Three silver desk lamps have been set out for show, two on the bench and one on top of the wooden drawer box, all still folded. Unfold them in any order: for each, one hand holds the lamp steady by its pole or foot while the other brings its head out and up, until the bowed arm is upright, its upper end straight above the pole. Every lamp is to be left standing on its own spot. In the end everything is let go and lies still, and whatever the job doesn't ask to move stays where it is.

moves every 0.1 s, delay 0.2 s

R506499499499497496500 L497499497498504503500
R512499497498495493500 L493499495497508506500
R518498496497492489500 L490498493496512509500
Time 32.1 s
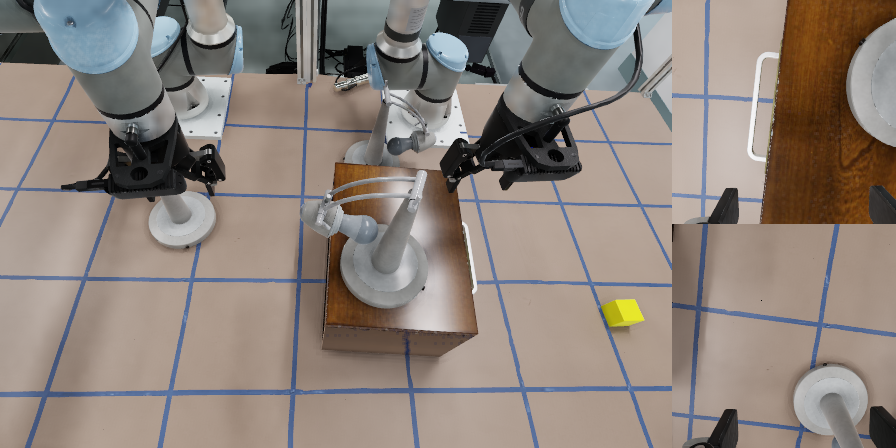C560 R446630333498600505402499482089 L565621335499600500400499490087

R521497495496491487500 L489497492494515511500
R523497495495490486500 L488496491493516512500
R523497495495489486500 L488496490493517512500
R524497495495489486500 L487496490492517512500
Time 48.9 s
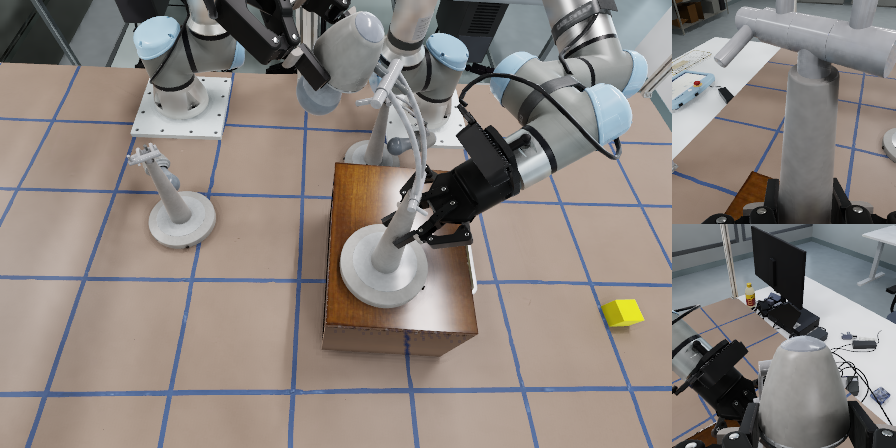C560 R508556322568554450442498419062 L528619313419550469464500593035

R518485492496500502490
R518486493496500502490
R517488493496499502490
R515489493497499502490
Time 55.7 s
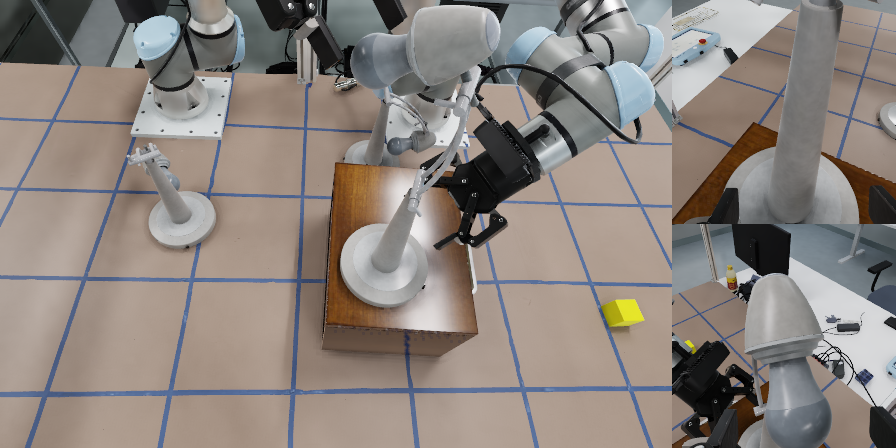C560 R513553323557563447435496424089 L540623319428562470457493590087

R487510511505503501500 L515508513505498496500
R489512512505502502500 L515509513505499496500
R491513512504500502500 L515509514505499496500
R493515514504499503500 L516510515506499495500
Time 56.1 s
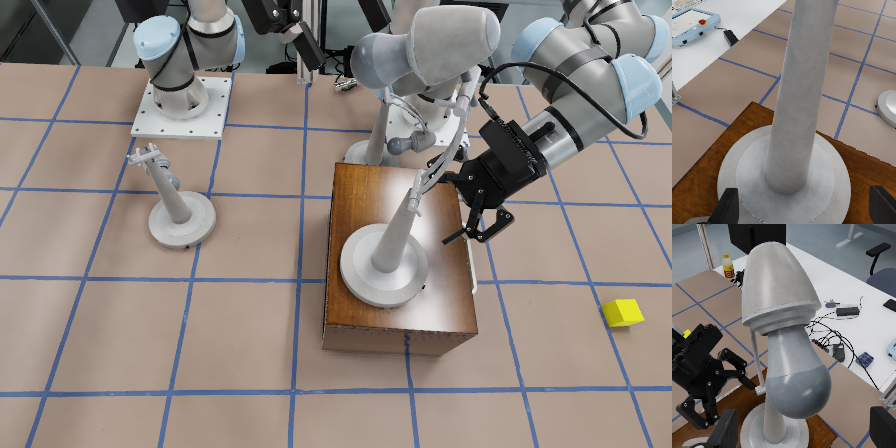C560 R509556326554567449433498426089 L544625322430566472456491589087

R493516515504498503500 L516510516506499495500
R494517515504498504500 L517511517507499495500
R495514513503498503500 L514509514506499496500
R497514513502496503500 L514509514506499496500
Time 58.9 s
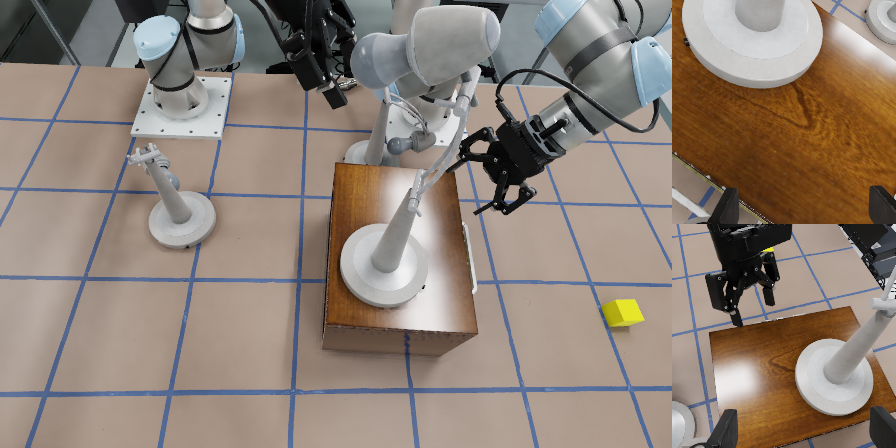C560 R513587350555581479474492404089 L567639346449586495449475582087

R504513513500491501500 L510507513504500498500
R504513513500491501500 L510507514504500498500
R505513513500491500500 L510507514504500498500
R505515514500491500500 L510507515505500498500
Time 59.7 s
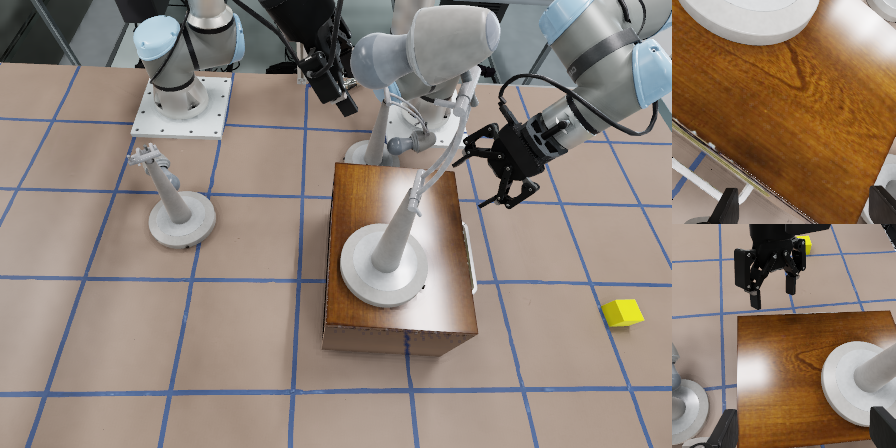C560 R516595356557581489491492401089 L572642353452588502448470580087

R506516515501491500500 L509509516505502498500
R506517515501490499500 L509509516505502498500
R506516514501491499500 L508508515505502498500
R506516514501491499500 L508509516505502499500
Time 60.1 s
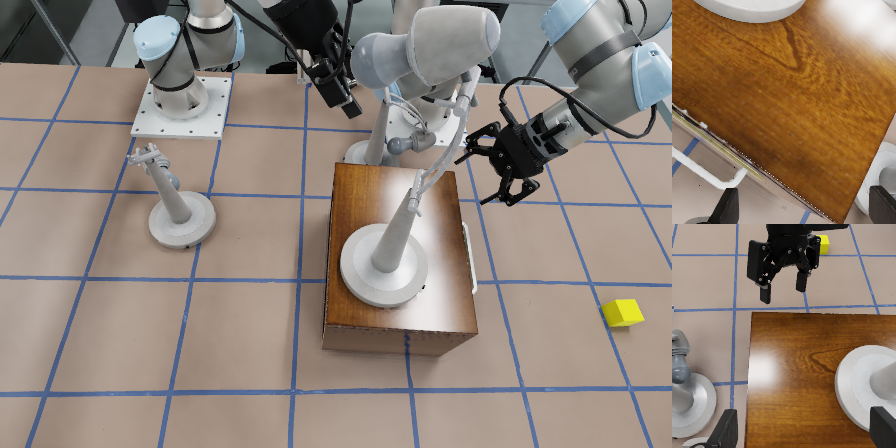C560 R517598359557582493498493400089 L574644356454589506448468579087

R506517515502491499500 L508509516505503499500
R506517515502491499500 L508510517505503499500
R506518515502491499500 L508510517505504500500
R506518515502491499500 L507511517505504500500
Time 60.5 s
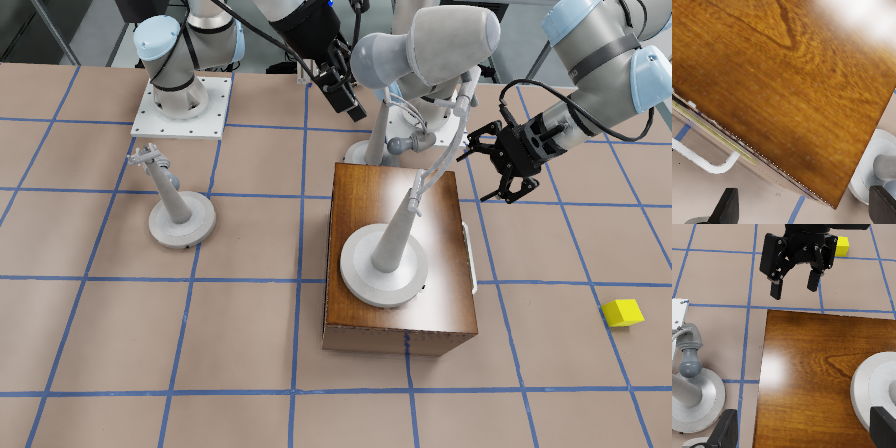C560 R518603363558581499506494400089 L576646359455589510449466579087

R506518515502492498500 L507511517505504500500
R506518515502492498500 L506511518505505500500
R506518516502492498500 L506511518505505501500
R506518516502491498500 L505512518505506501500
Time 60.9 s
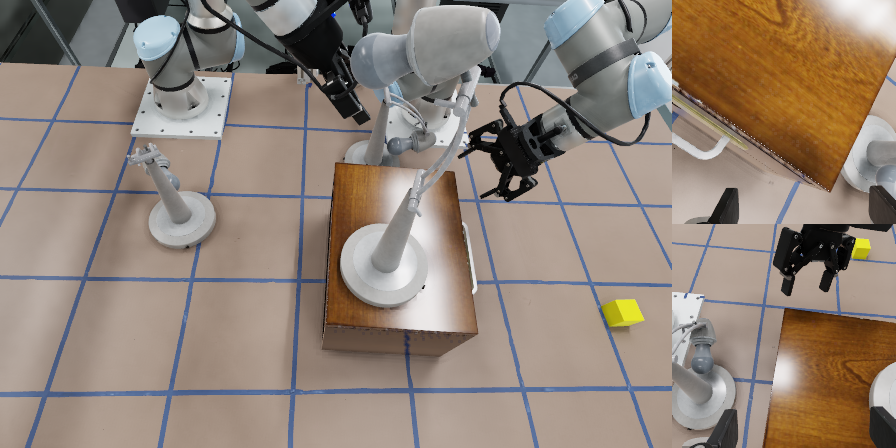C560 R520607366559581504513496401089 L578648363456589514452463579087

R506518516502491498500 L505512518505506501500
R505515513502493498500 L504510515504505501500
R505515512502493498500 L503510515504505501500
R505515513502494498500 L503510515504505502500
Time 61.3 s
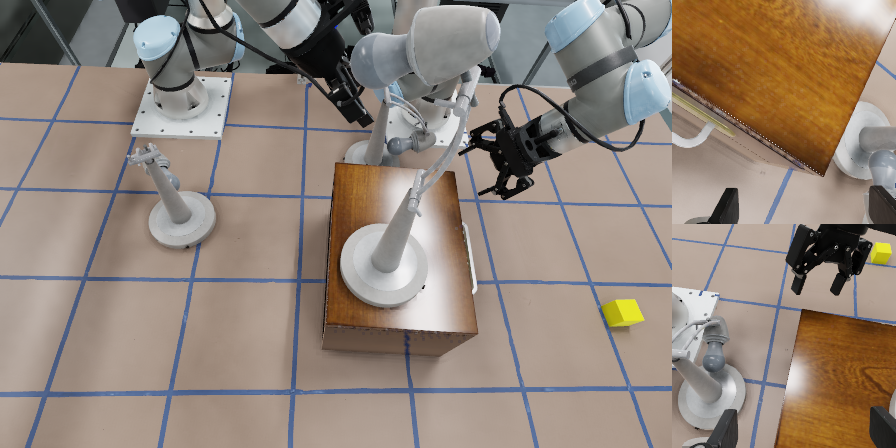C560 R521611370559580510520497402089 L579651367457588520456460580087

R505516514502493498500 L503510517504506503500
R505517515502493498500 L503511518504506503500
R505518515503492498500 L503511518504507503500
R505515513502494498500 L503509515503506503500
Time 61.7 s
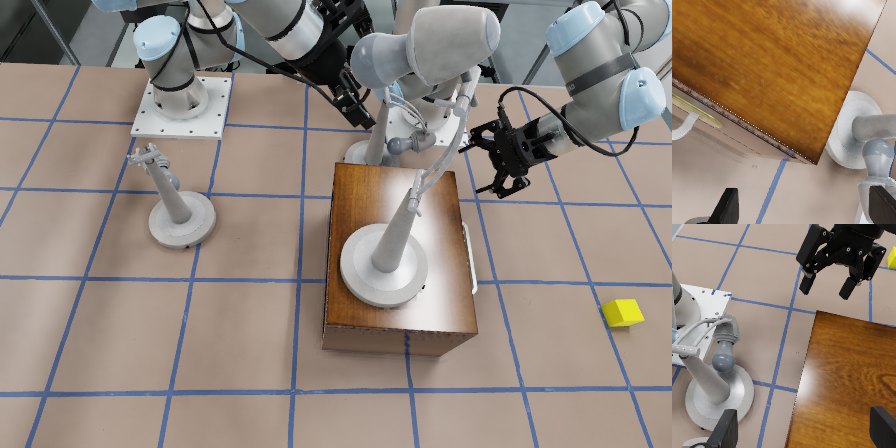C560 R522615373560579514525498403089 L580653371456587524460457581087

R505515513502494497500 L503509515503506503500
R505515514502494497500 L502510516503506504500
R505516514502493497500 L502510517503507504500
R505517515503493497500 L502511518503507505500
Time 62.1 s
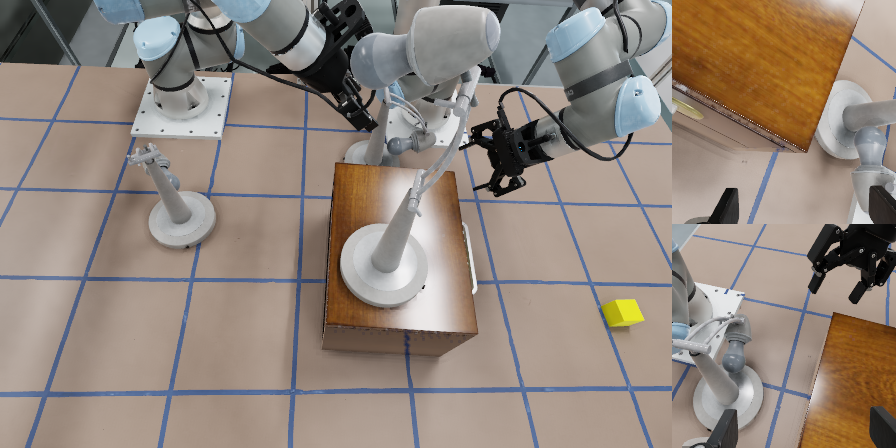C560 R523619376560577519530500405089 L581655374456585528465454582087

R505517515503493497500 L502511518503507505500
R505517515503493497500 L502511518503507506500
R505517516503493497500 L501511518503507506500
R505518516503493496500 L501511518502508507500
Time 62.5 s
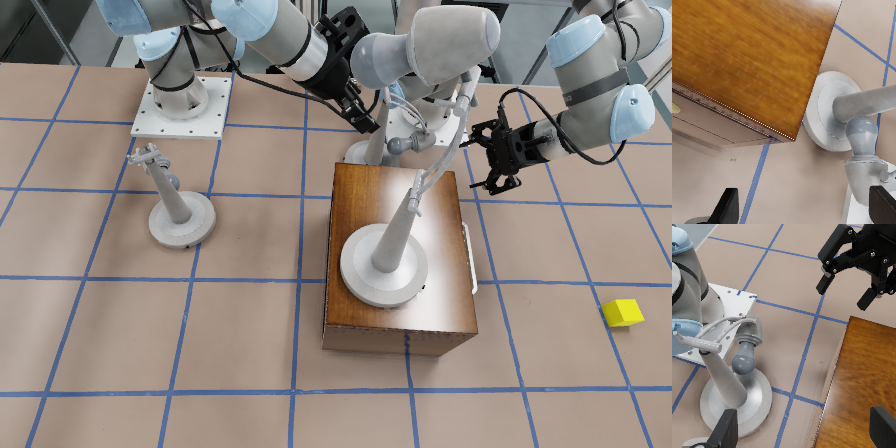C560 R525623380561576524536501407089 L581657378454583533471451583087

R506518516503493496500 L501511518502508507500
R505515514502494497500 L501509516502507506500
R505515514502494497500 L500509516502507507500
R505515514502494497500 L500509516501507507500
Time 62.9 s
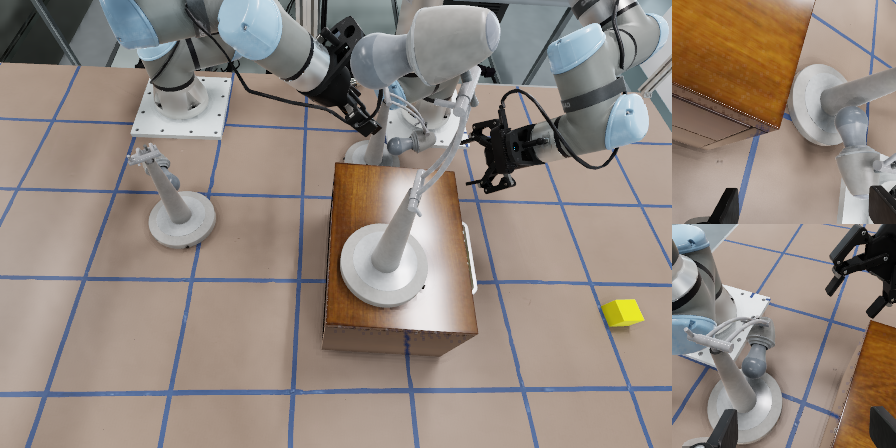C560 R526628383561573530541502409089 L581660382452580537479449583087

R505516515503494496500 L500509517501507508500
R505517515503494496500 L500509517501507508500
R505518516503494496500 L500509518501507509500
R505518516503494496500 L499510518500507510500
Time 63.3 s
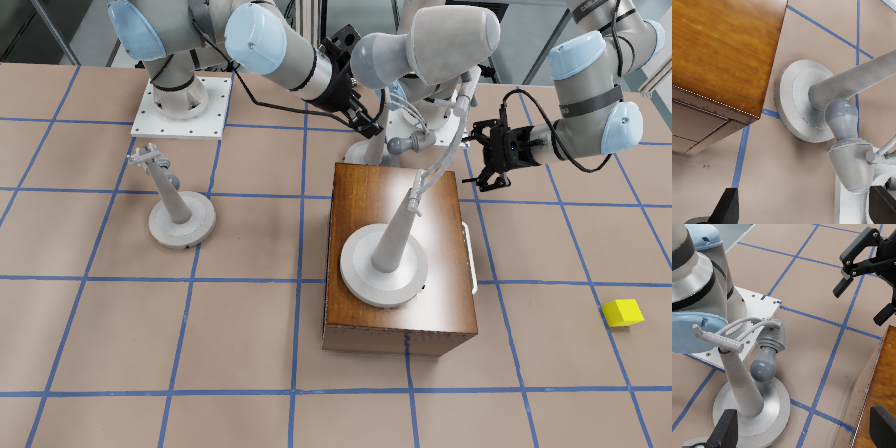C560 R527632387562571534546503411089 L582662386450577540487447584087

R504518516503494496500 L499510518500507510500
R504516515503495496500 L499509517500507510500
R504516515503495495500 L499509516500507510500
R504516515503495495500 L499508517500507510500
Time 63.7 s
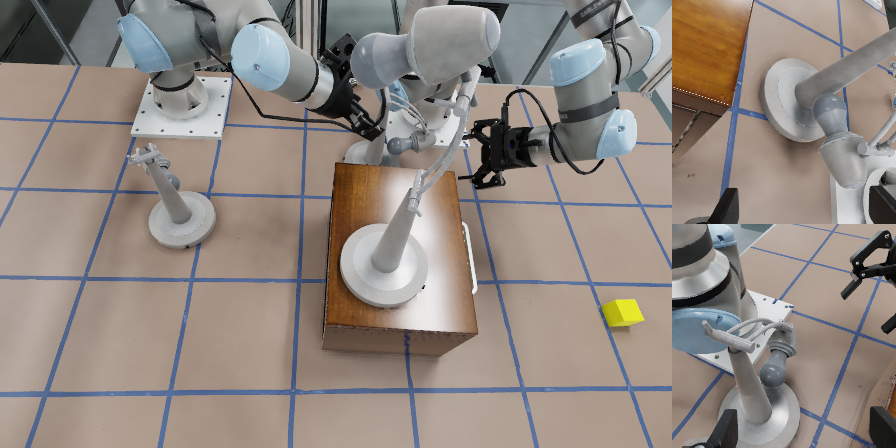C560 R528636391562568539551503414089 L582664390447573543496447585087

R505517516503495495500 L499509517499507511500
R504515514502495496500 L499508516499506510500
R504515514502495496500 L498508516499506510500
R504515514502496496500 L498508516499506510500
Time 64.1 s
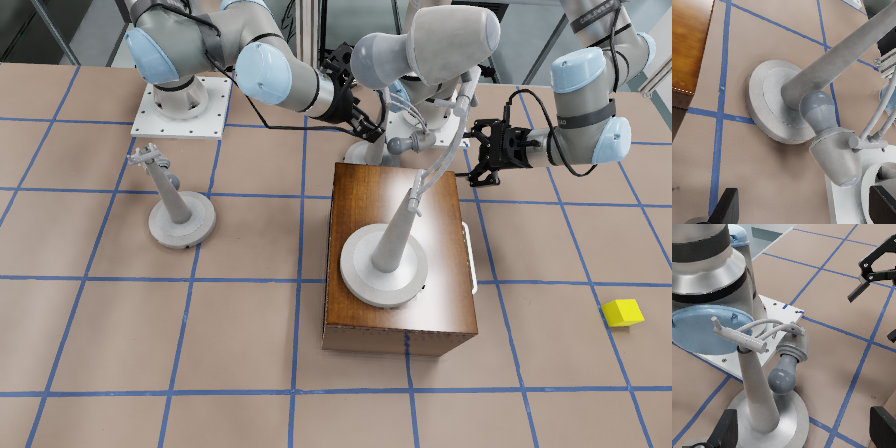C560 R529640394563565543554504416089 L581666394443568546505447585087

R504516515502496495500 L498508516499507511500
R504514514502496496500 L498507515499506510500
R504515514502496495500 L498507515498506510500
R504515514502496495500 L498507515498506510500
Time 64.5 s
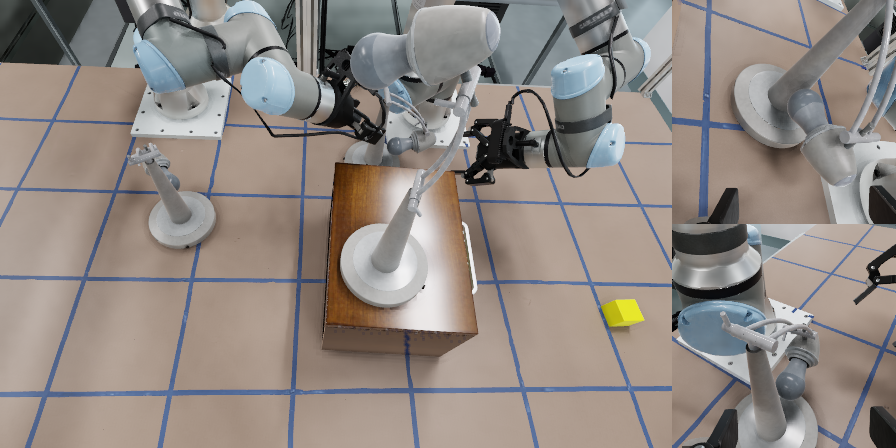C560 R530644398563562547557503418089 L581668397440564548514449585087

R504515514503496495500 L498507515498506510500
R503514513502496496500 L499507515498505510500
R503513513502497496500 L499507514498505509500
R503512512502497496500 L499506513498504509500
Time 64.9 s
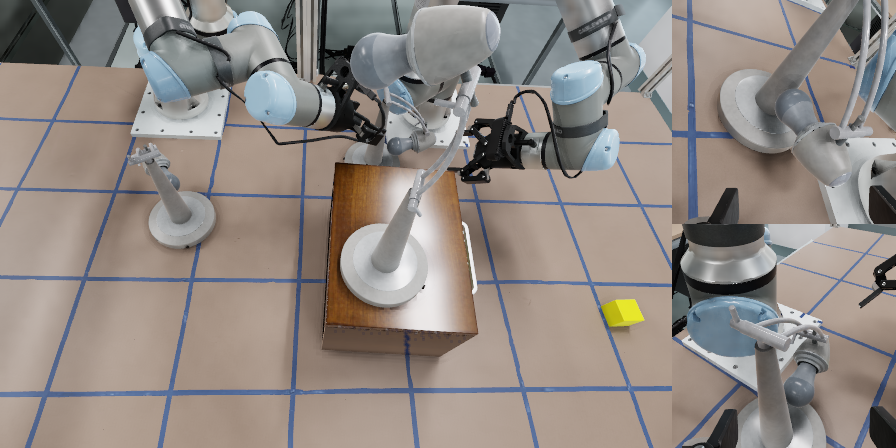C560 R531648401564559550560502420089 L581669400438560550522452585087

R503511511502497496500 L499505512498504508500
R503510510502497497500 L498505511498504507500
R502509509501498497500 L498504510499503507500
R502508508501498497500 L498504510499503506500
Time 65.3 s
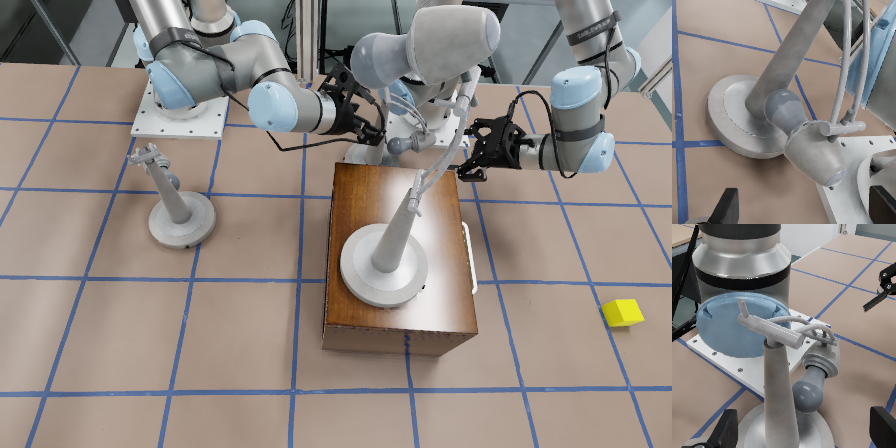C560 R532651404564556553563502422089 L581671403436557551528456585087

R502506507 L499503508499503505500
R502506506 L499503508499502505500
R501505505501499498500 L499503507499502505500
R501505505 L499503507499502504500
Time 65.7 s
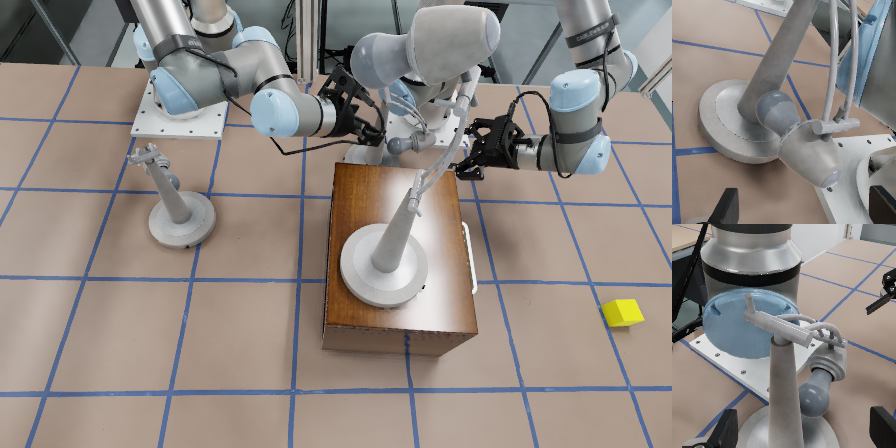C560 R532653406564554554564501423089 L580671405434555552532458585087

R501504505501499498500 L499502506499502504500
R501504504 L499502506499502504500
R501503504 L499502505499502503500
R501503504501499498500 L499502505500501503500
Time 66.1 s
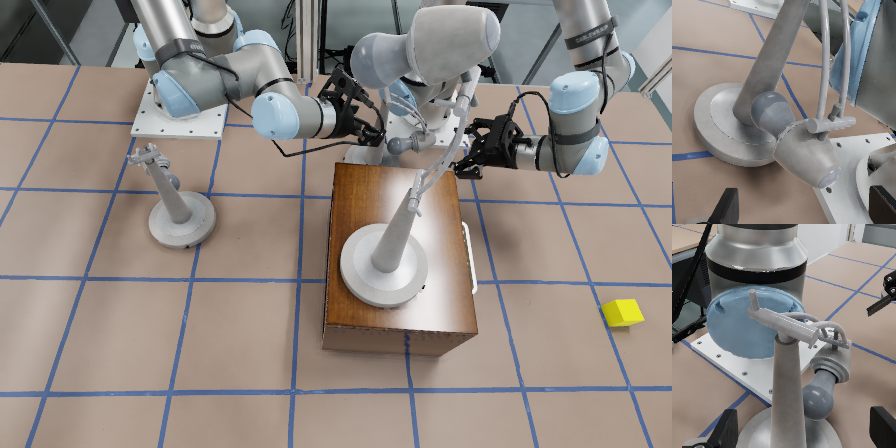C560 R532654407564553555565501424089 L580672406433553552535460585087

R501503503 L499502504500501503500
R501502503 L499502504
R501502503 L499501504500501503500
R501502503 L499501504
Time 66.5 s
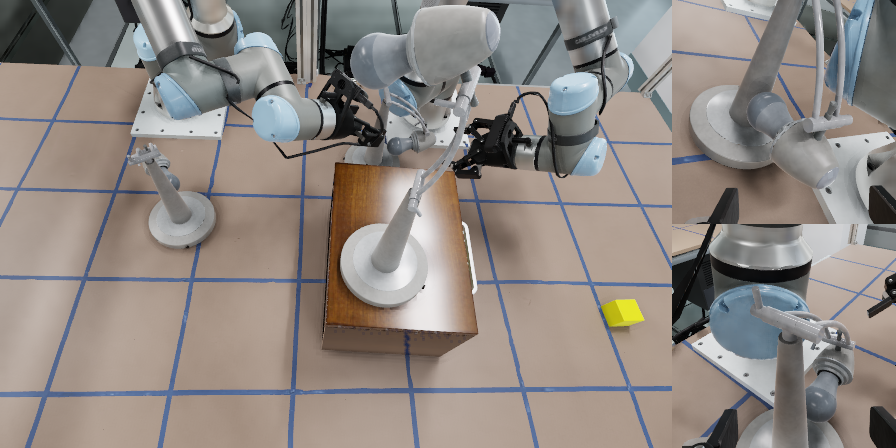C560 R532655408565552556565501424089 L580673407433552553536461585087

R501502503500499499500 L499501504499501503500
R501502503 L499501504
R501502503 L499501504
R501503503501499498500 L500501504500501502500
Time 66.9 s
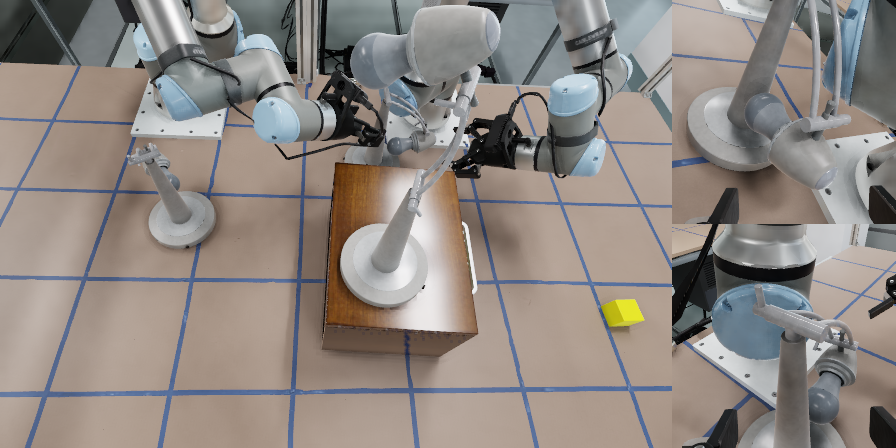C560 R532656408564552556566501424089 L580673408432551553538463585087

R501503503 L500502504500501502500
R501502502 L500501504
L499501503
L499501502
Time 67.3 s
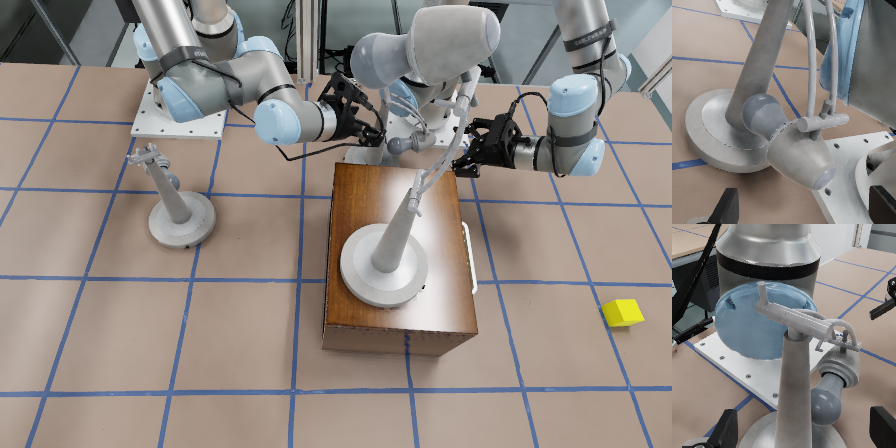C560 R533657409565551557566500425089 L580673409432551553539463585087

hold
hold
hold
hold
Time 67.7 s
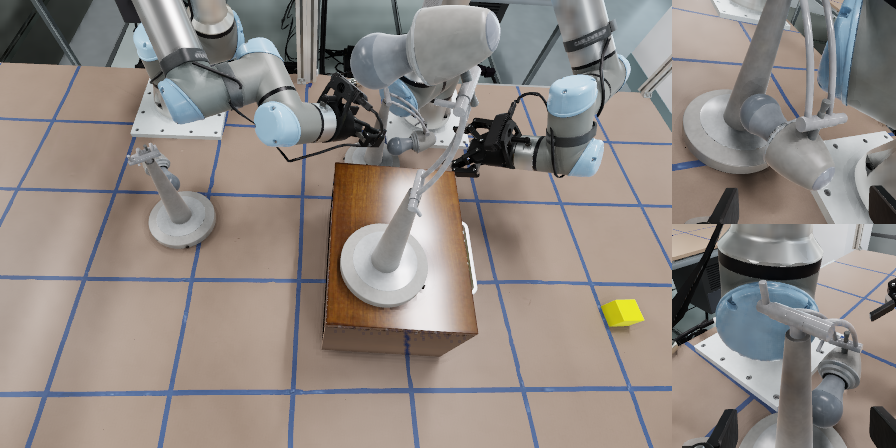C560 R533657409565550558566500425089 L580673409432550553539464584087

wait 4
R503502502 L496503503
R506505505 L492506507500501501500
R509507508 L489509509
R511509511 L486510511
R512509512 L485510511
R512509512 L485510511
R511509511 L486510510
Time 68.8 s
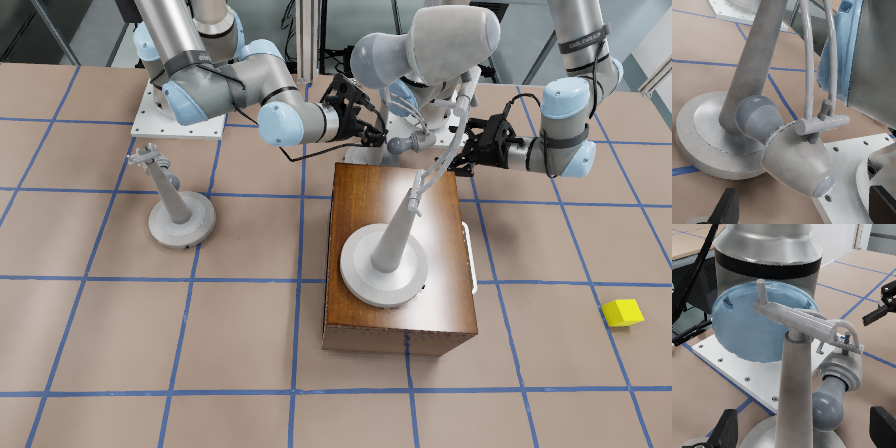C560 R535658411565550557566500425089 L577675412432549554540464584087

R511508510500500500468 L487509509
R510507509500500500468 L489508508
R509507508500500500468 L490507508
R508506508 L491507507
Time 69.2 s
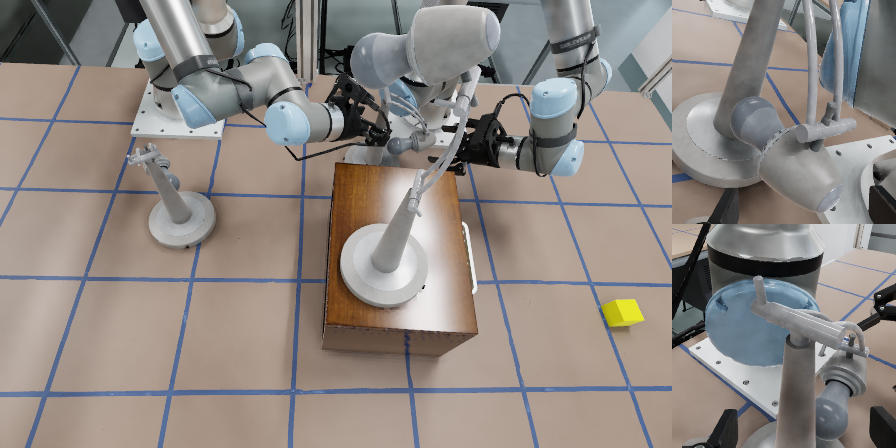C560 R537660413565550557566500425089 L574678414432549554541464584087

R507506507500500500476 L491506506
R506505507500500500490 L492506505
R506505506 L493505505
R505504505 L493505504
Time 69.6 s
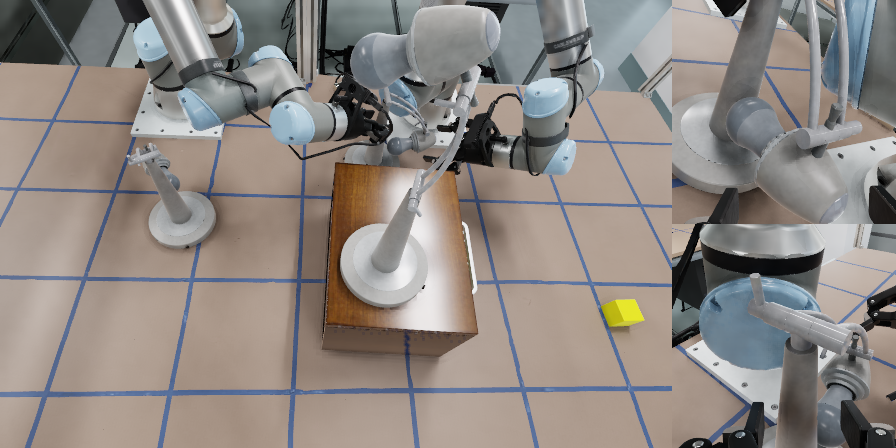C560 R539661415565550557566500425057 L572679416432549554541464584087

R505504505 L494504504
R504503505 L495504503
R504503504 L495503503
R504503504 L496503502
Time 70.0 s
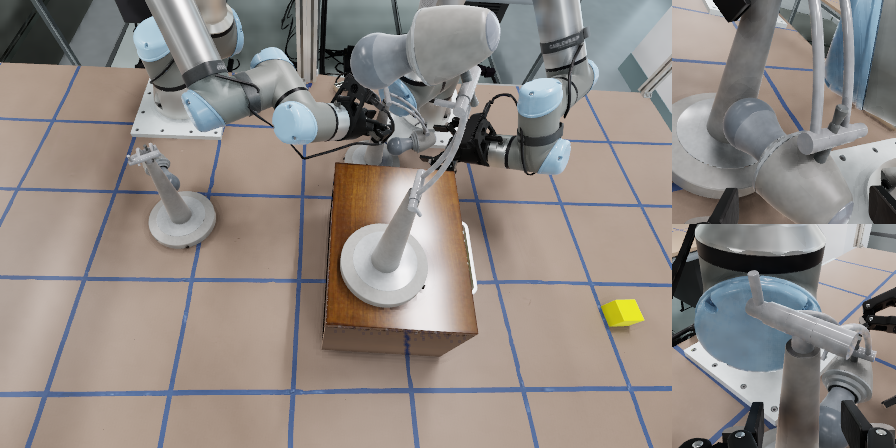C560 R540662416565550557566500425057 L570681417432549554541464584087

R504503504 L496502502
R503503504 L497502502
R503502504 L497502502
R503502503 L497502502
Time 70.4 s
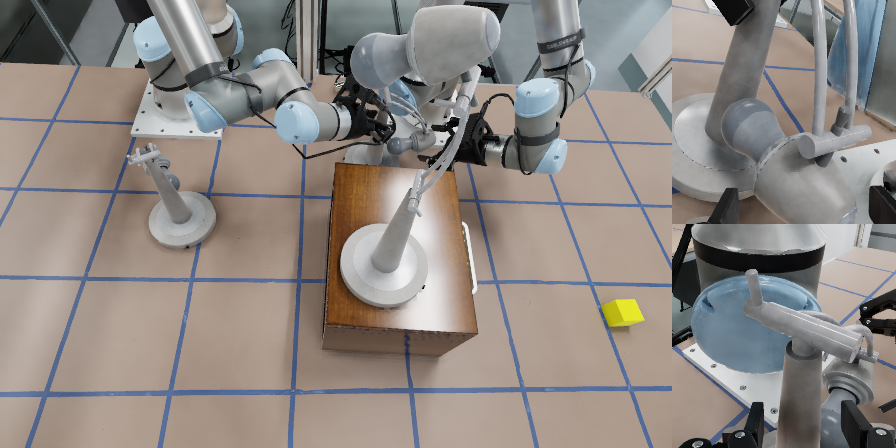C560 R541663417565550557566500425057 L569681418432549554541464584087

R503502503 L497502501
R503502503 L497502501
R503502503 L497502501
R503502503 L497502501
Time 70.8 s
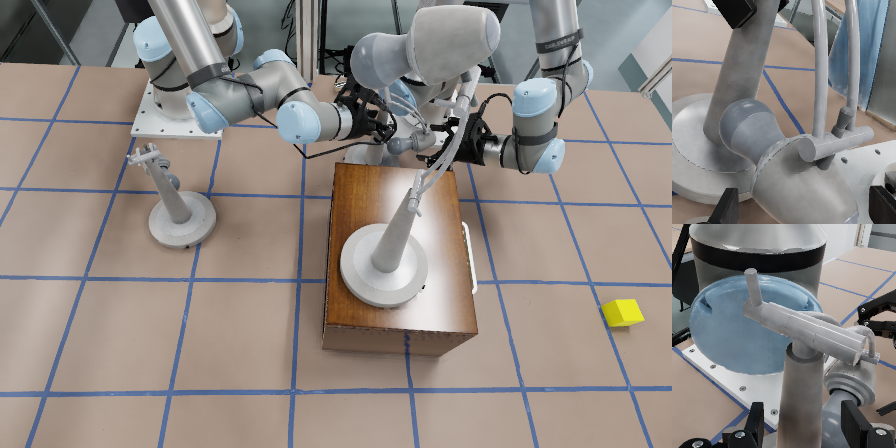C560 R542663417565550557566500425057 L569682419432549554541464584087

R502503503 L497502502
R502503503 L497502502
R502502503 L497502501
R502502503500499500460 L498501501499500499460
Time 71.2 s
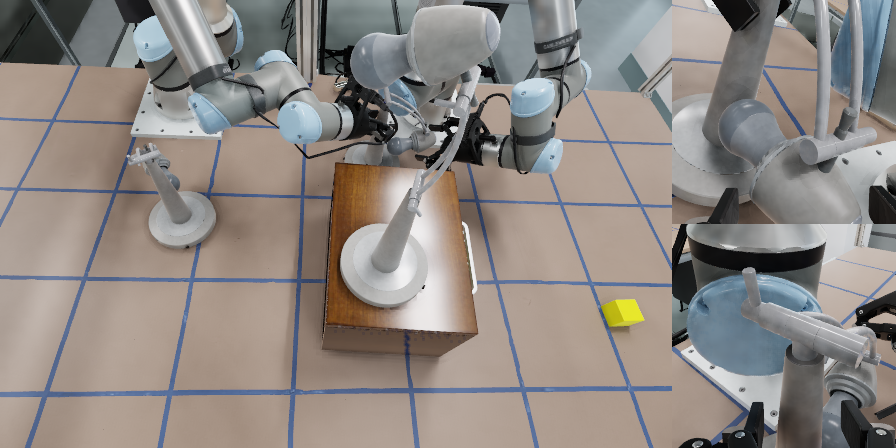C560 R542664417565550557566500425057 L568682419432549554541464584087

R502501502500499500460 L499501500499500499460
R501501502500499500460 L499500500499500499460
hold
R501500501500500500460 L500500499500500500460
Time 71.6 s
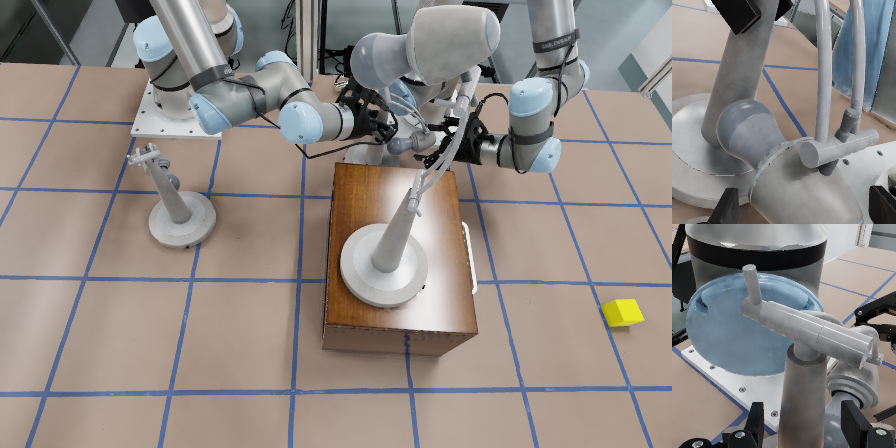C560 R542664418565550557566500425049 L567683419432549554540464584081

R501500501500500500466 L500500499500500500460
R501500500500500500470 L499499500501500500460
R501500500500500500470 L499499500501500500460
R501500500500500500470
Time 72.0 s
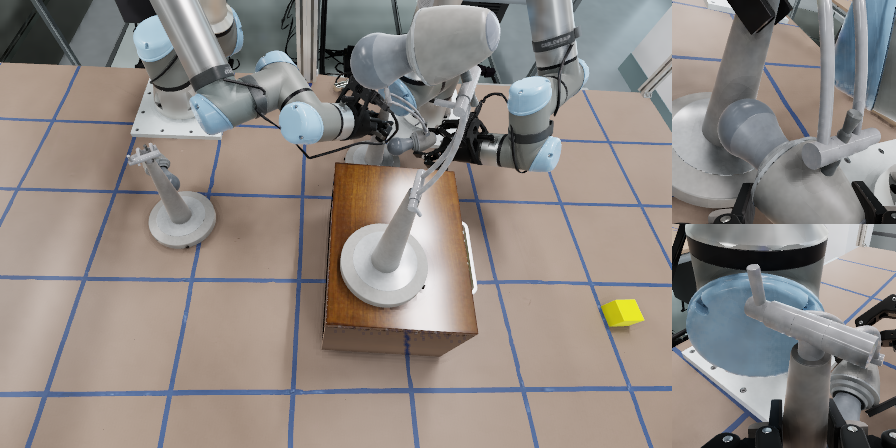C560 R543664418565550557566500425031 L568683419432550554540464584068

hold
hold
hold
hold
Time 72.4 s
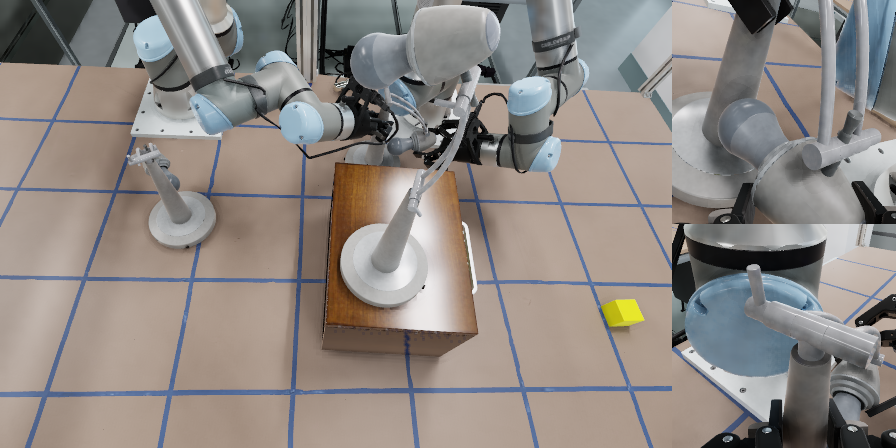C560 R543664418565550557566500425031 L568683419432550554540464584068

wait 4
L504495501501499498490
L508491501502499496490
L513487502503498493490
L516485502503498491490
L514487501503498492490
L514485501503498492490
L514484501503498491490
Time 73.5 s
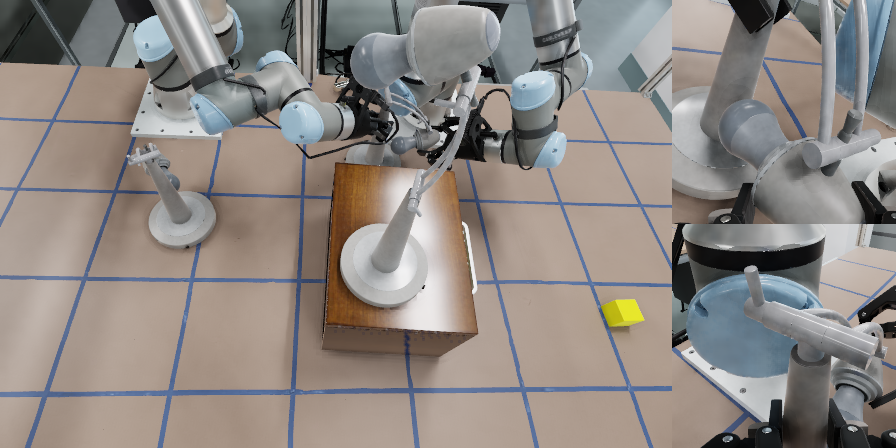C560 R543664418565550557566500425031 L571680419435554554537460584068

L515483501503498491490
L515481501503497490490
L512484501503498492490
L512483501503497492490
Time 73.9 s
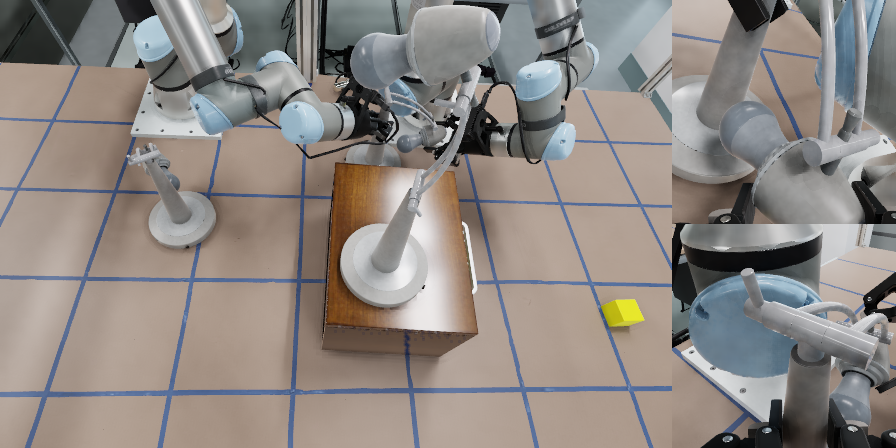C560 R543664418565550557566500425031 L574677420438557554532455584068

L512483501503497491490
L512481501503497490490
L513480501503497490490
L510483500502498492490
